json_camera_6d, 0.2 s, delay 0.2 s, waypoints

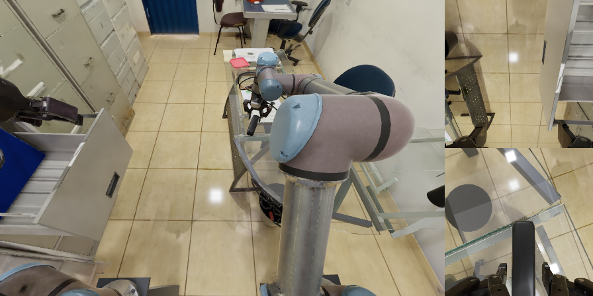R 167 -155 931, -1 58 81, -93 -30 21, 47. L -368 -61 413, 0 14 99, -100 0 0, 88. Camera 732, 1 -58 -81
{"right": {"position": [0.167, -0.155, 0.931], "rotation": [-0.365, 0.755, -0.544, -0.931, -0.302, 0.206], "gripper": 0.047}, "left": {"position": [-0.368, -0.061, 0.413], "rotation": [0.003, 0.991, -0.137, -1.000, 0.004, 0.003], "gripper": 0.088}}

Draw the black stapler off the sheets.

{"right": {"position": [0.160, -0.141, 0.922], "rotation": [-0.364, 0.756, -0.543, -0.931, -0.302, 0.205], "gripper": 0.064}, "left": {"position": [-0.368, -0.061, 0.413], "rotation": [0.003, 0.991, -0.137, -1.000, 0.004, 0.003], "gripper": 0.088}}
